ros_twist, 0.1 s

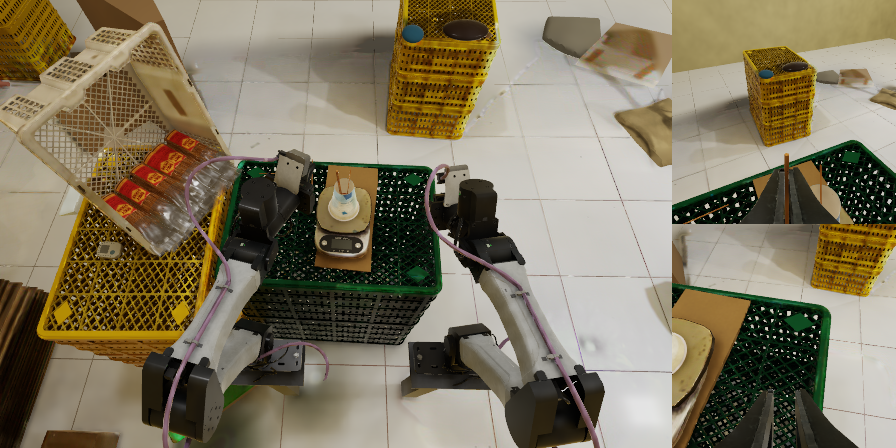R 314 -178 219, 81 14 -57, 17 -99 -1, 11. L 338 110 294, 88 -44 -15, -45 -89 1, 2. Camera -142 39 958, 46 2 -89, 2 -100 -1

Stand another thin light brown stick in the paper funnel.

right_twist: {linear: {x: 0.000, y: 0.000, z: 0.000}, angular: {x: 0.00, y: 0.00, z: 0.00}}
right_gripper: {position: 0.011}
left_twist: {linear: {x: 0.003, y: -0.003, z: 0.001}, angular: {x: -0.01, y: 0.02, z: -0.02}}
left_gripper: {position: 0.000}
